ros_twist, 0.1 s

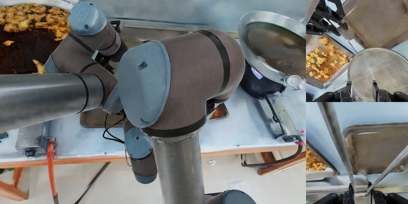R 447 -71 139, 83 -1 -56, 5 100 5, 27. L 531 -57 292, 40 -39 -83, 64 77 -6, 38. Camera -9 6 829, 55 -21 -81, -12 -98 17

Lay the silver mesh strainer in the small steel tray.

right_twist: {linear: {x: -0.024, y: 0.019, z: -0.010}, angular: {x: 0.00, y: 0.00, z: 0.00}}
right_gripper: {position: 0.000}
left_twist: {linear: {x: 0.018, y: -0.044, z: -0.025}, angular: {x: -0.02, y: -0.02, z: -0.08}}
left_gripper: {position: 0.038}
